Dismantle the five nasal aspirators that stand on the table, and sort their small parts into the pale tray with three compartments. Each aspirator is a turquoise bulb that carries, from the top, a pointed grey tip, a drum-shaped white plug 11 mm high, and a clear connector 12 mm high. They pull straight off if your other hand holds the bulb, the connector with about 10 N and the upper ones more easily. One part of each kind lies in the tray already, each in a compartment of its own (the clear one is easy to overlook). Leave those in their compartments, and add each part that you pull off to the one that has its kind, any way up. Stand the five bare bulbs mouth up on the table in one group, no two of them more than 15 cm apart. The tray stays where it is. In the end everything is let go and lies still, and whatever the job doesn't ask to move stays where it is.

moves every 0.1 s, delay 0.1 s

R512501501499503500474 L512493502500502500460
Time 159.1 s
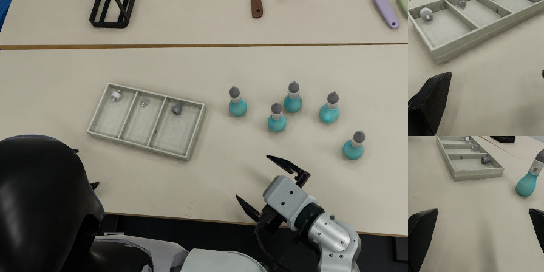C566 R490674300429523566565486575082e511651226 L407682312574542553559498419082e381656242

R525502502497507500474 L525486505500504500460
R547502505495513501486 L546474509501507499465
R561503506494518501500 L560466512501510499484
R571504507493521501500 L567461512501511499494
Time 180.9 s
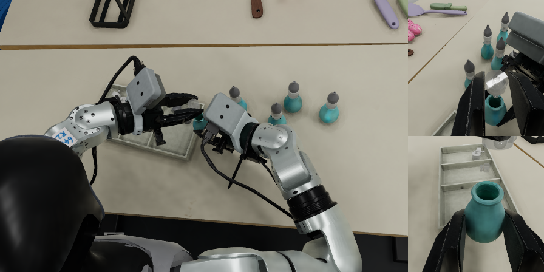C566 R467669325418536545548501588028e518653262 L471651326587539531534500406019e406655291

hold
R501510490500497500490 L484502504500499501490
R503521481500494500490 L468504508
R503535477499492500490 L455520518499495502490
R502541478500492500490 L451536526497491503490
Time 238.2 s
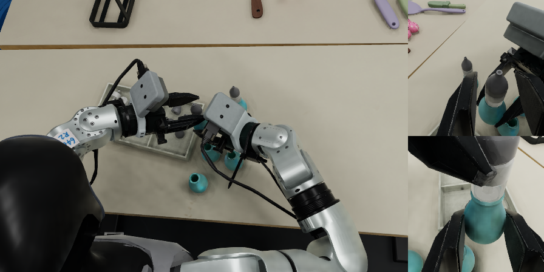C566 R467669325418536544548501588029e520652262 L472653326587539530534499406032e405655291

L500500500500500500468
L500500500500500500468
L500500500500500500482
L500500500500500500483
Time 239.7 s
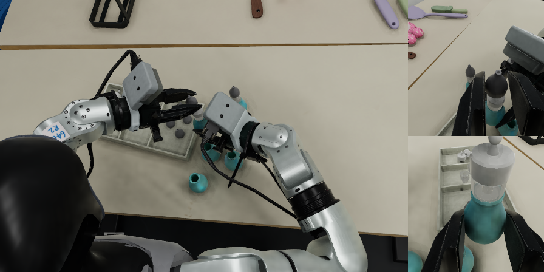C566 R467669326418536545548501588029e520652262 L468647327586540532535501406018e403653291

L462546499497495503490
L463560503497493504490
L467560504499493504490
L473559504498494504490
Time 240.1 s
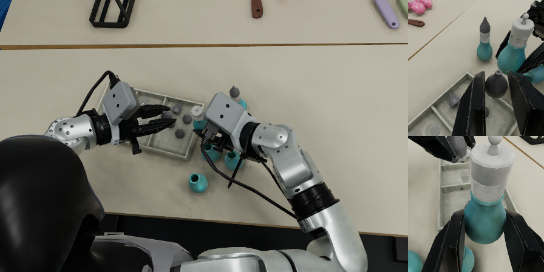C566 R467669326418536545548501588029e520652262 L456663327582545536542498409018e393657282

L479555503499495504490
L489542501499498503490
L494533498499499503490
L498519497
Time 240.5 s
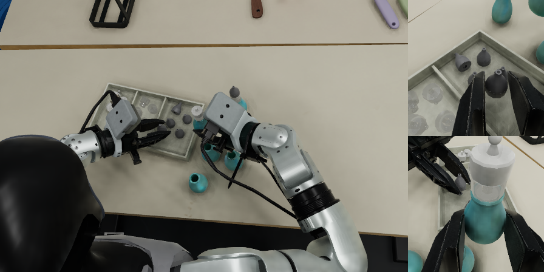C566 R467669325418536545548501588029e520652262 L449679329577548541547500411018e389660273

L498512496
L498506495
L498505495
L499505495
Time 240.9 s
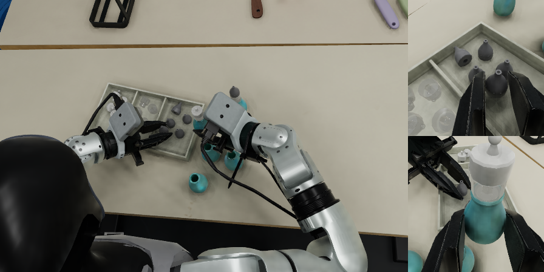C566 R467669325418536545548501588029e520652262 L449682330577549541546501411018e390661273

L499505495
L499503496
L500501497
L500500498
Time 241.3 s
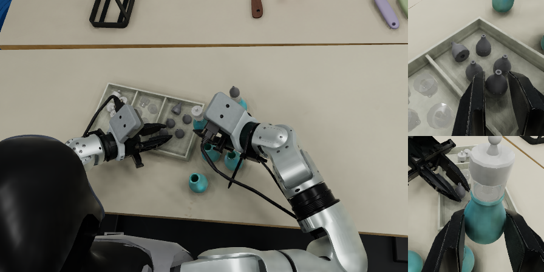C566 R467669325418536545548501588029e520652262 L449683329577550540547500412018e390661272

hold
hold
hold
L499500500500500500516
L499500501500500500516
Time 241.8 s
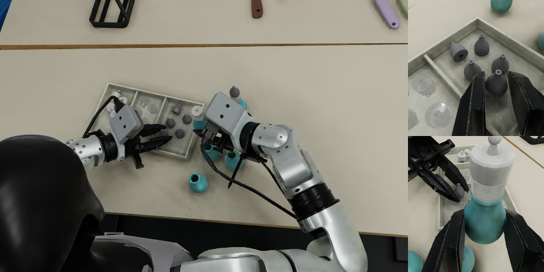C566 R467669325418536545548501588029e520652262 L449683328577550540546500411020e389661272

L500499501500500500513
hold
L500487499
L500475498501501499500
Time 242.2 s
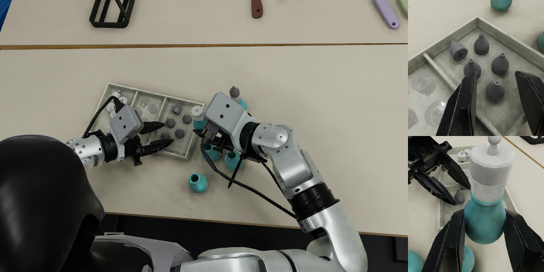C566 R467669325418536545548501588029e520652262 L449683328577550540546499411033e389661272

L513456493502505496500
L526443490504508493500
L536439487504510492500
L539443486503510492500
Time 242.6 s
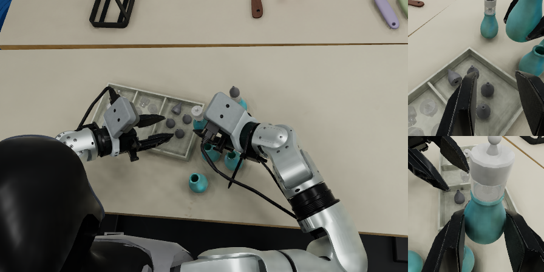C566 R467669325418536545548501588029e520652262 L456666325583544536540500408033e392659278

L540462495502507495500
L540480503500504498500
L532496508
L523503509
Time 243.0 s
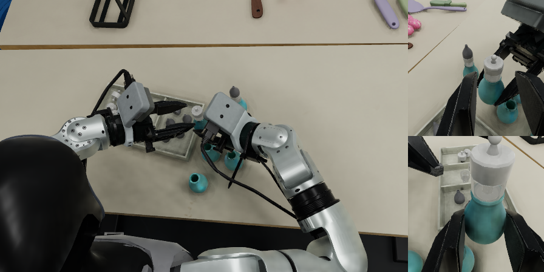C566 R467669325418536545548501588029e520652262 L468655324587538531533499406033e400658286

L511503507
L506500504
L504497502
L503496502
